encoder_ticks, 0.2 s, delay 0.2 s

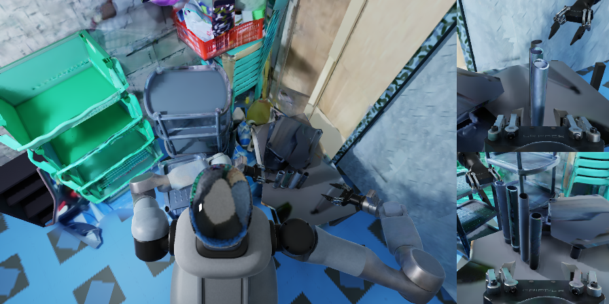R joints -145 19 78 83 57 24 -55, 296 -491 166, 54 61 -58, 75 -66 1, 69. L joints 15 -69 48 -87 -35 16 28, 371 -242 136, -3 -88 -46, -100 3 0, 47. Camera -142 -14 1370, 47 0 -88, 1 -100 0
398,2266,2934,2990,2692,2318,1425,69,2217,1267,2591,1059,1654,2231,2368,47

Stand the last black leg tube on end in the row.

398,2266,2934,2990,2692,2318,1425,70,2215,1351,2557,982,1639,2243,2401,62
